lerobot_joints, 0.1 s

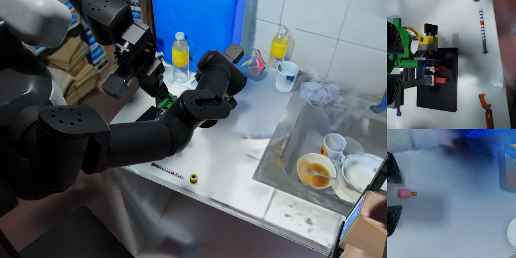R joints -68 -9 64 -43 -95 48 -41, 649 -75 37, 44 4 -90, 5 -100 -1, 28. L joints -105 21 -105 -119 -8 20 -82, 387 -24 219, 25 6 -97, -17 98 2, 25. Camera -143 -708 1068, 46 46 -76, 71 -70 0
{"right_j1.pos": -68.3, "right_j2.pos": -9.0, "right_j3.pos": 64.4, "right_j4.pos": -43.3, "right_j5.pos": -94.9, "right_j6.pos": 47.8, "right_j7.pos": -40.8, "right_grip.pos": 31, "left_j1.pos": -105.0, "left_j2.pos": 21.4, "left_j3.pos": -104.6, "left_j4.pos": -119.0, "left_j5.pos": -8.4, "left_j6.pos": 20.0, "left_j7.pos": -81.7, "left_grip.pos": 27}

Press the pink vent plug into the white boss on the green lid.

{"right_j1.pos": -65.6, "right_j2.pos": -10.8, "right_j3.pos": 64.0, "right_j4.pos": -48.0, "right_j5.pos": -94.4, "right_j6.pos": 44.9, "right_j7.pos": -42.5, "right_grip.pos": 32, "left_j1.pos": -105.0, "left_j2.pos": 21.4, "left_j3.pos": -104.6, "left_j4.pos": -119.0, "left_j5.pos": -8.4, "left_j6.pos": 20.0, "left_j7.pos": -81.7, "left_grip.pos": 28}
